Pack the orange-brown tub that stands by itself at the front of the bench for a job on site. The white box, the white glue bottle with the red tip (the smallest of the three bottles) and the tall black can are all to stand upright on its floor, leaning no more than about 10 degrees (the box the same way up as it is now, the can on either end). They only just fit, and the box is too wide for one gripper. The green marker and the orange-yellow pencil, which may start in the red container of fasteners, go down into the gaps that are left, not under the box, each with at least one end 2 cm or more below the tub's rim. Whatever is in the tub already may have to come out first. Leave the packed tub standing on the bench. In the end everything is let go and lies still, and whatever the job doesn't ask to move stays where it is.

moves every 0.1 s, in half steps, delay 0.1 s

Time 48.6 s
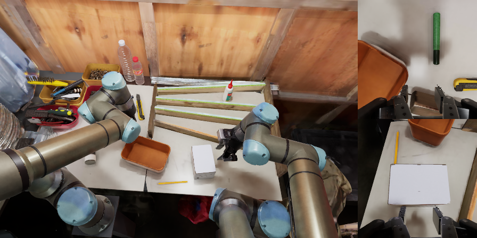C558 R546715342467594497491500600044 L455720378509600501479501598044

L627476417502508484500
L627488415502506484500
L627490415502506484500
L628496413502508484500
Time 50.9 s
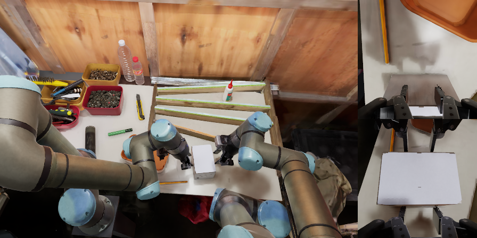C558 R545730343466594497491500600044 L517730340534594503491500600044

R488500500 L512500502
R494500499 L506500499
hold
hold
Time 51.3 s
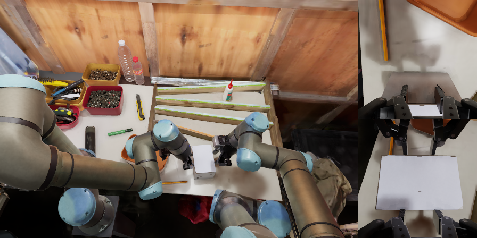C558 R544730343467594497491500600044 L518730340534594503491500600044

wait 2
R496500499 L502498498
R494500499 L504498499
R494476501 L504474499
R494450501500498502500 L502448498
R487430504500494502500 L496426499502496498500
R481428507500490502500 L490426499502490498500
R458422514500478500500 L470420496500478498500
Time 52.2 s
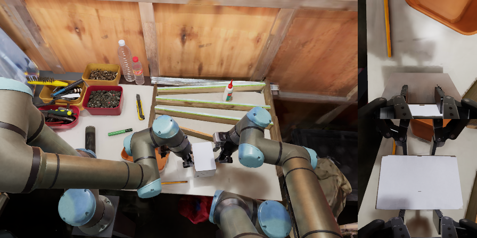C558 R543722343466594496489500599044 L517722340533594504489500599044

R441416520500470500500 L454412493500470498500
R417414526500458500500 L437408491500458498500
R409416527500454502500 L430412492500454498500
R394424531500446502500 L420422492500448498500
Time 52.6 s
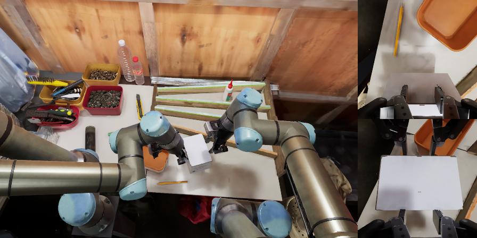C558 R532706347468594489469500595044 L508707339532594511469500595044

R388432532500444502500 L416430492500446498500
R374460534500440502500 L410454495502442498500
R368480533500440502500 L406474496502440498500
R362508530500440500500 L403506500502440498500
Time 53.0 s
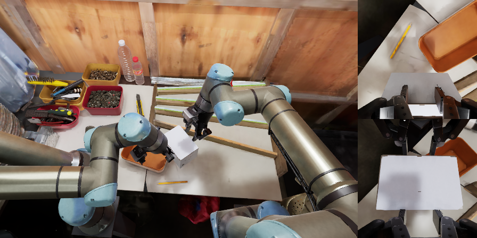C558 R511696354474594479437500578044 L491696338526594521438500578044

R362522529500440500500 L407522501500440498500
R367542525500444500500 L411542503500444498500
R372550522498446502500 L414548506500446498500
R395548515498458500500 L430548506502458498500
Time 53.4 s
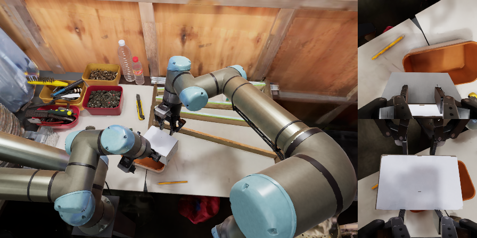C558 R487701360483594471413500550044 L474701337517594529413500550044

R416542510500466500500 L447540506502466500500
R457524504500482500500 L473522504502484500500
R480510499500492502500 L487510504502492500500
R497500495 L499500504
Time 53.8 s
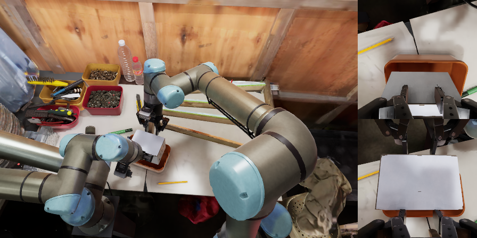C558 R474707362489594469405500533044 L466707338511594532406500533044

R497498495
R499498496
R499498496
R499498496
R499498496
R499508496500500498500 L501512504502500498500
R499518496504498499500 L501524504507500497500
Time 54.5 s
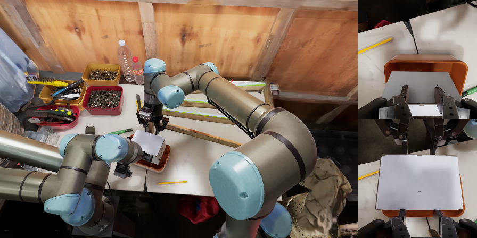C558 R474707362489594469406499533044 L466708338511594533406500533044

R497540495 L501544504
R497554493 L500554502
R497564493 L500564502
R499566494 L500566502
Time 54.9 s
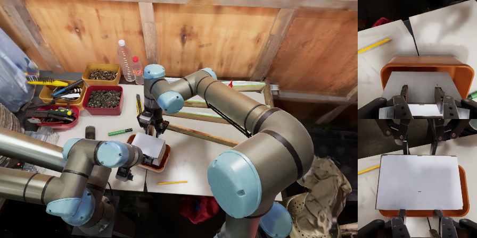C558 R474715362489595471405499532044 L466716338512593535406500533044

R499556496 L499556504
R499546496 L499546504
R499536494 L500536502
R499534494 L502534500
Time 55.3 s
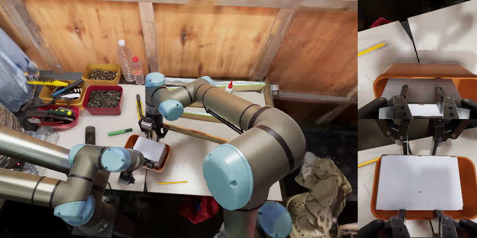C558 R474724362489595471405499532044 L466725338512593535406500533044

R505522493 L506522499
R509514491 L510512499
R507504491 L508504501
R501500494 L504502503
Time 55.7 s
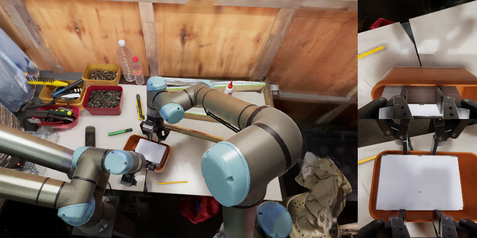C558 R475728362489595471405499532044 L467729338512593535406500533044

R499498496
R499498496
R499498496
R497498493
R497498493
R499498494
R500498502 L497500495
R503496508 L496500489
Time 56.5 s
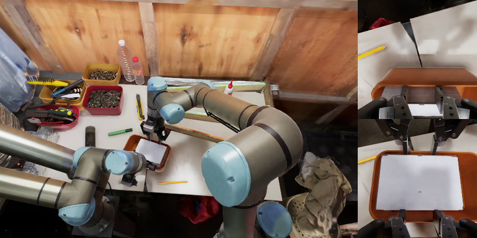C558 R475728362489595471405499532044 L467729338512593535406500533044

R503496508 L495500491
R501498504 L499500496
hold
hold
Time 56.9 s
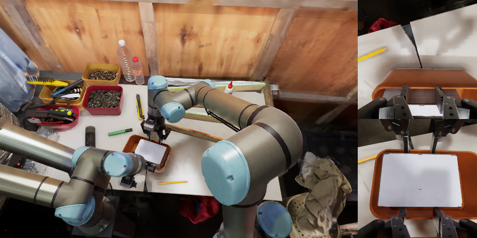C558 R476728363489595470405499532044 L467729336512593535406500533044

R504474511500502498500 L494476497498498500500
R509446520 L491450493
R528430541507510491494 L477438509492494503528
R545434555512514488494 L464446527487490504528
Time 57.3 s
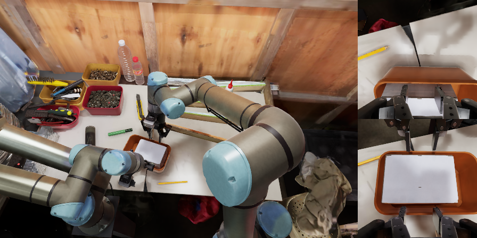C558 R477723365490595470406501533044 L465723336512593534405500532044

R577452580522528475494 L440470566477482509528
R597466597525534469500 L431486587473478508515
R612476607530542464500 L416502607466476511500
R613476609530540464500 L412502604466476511500
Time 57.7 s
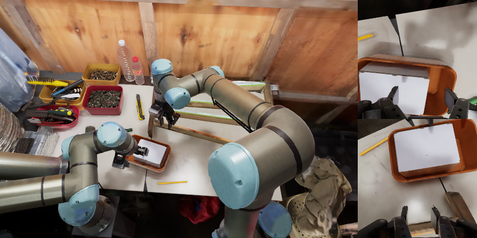C558 R491715379502599483414510550038 L455718348504598521402500521072

R614478607531542464500 L400506593464474513500
R614478607531540464500 L391510581464472511500
R612480607530542464500 L379512565462472511500
R614478607530542464500 L374514559462472511500
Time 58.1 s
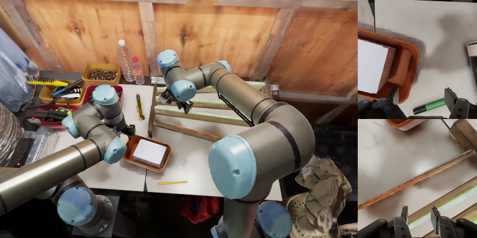C558 R512711399523597500433516573038 L436719365495600498400495505072

R614480607530542464500 L370514546462474513500
R614480606530540464500 L367516539464474511500
R612480607530540464500 L366518529464474511500
R612478605530542464500 L367518525466474511500
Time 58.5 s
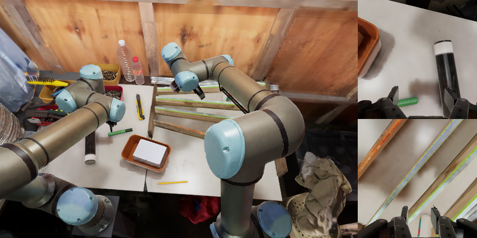C558 R533707418546588508458514590038 L412721373490596474401487490072

R607480598527538466500 L394516517473480508500
R600482589525536467500 L419512513481484507500
R573488565518526476500 L461506504490492503500
R552490548512520484500 L484502502
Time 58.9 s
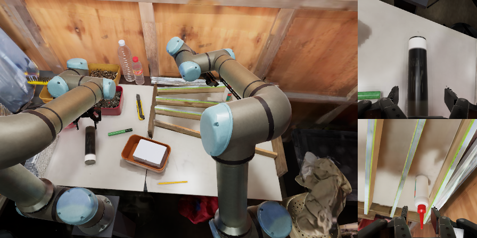C558 R552704436566575509483504598038 L394724377490590457404480480072

R523496522505508493500
R511498510503504496500
hold
hold
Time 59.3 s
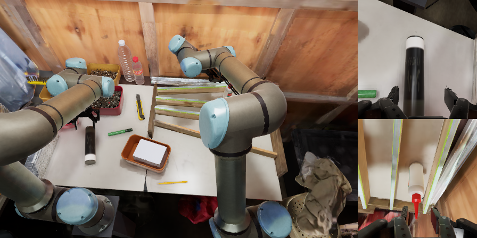C558 R556703440570571507489501599038 L393724377490589456404479480072

hold
L499524496
L499548492
L498572486
L500578484
L500568486
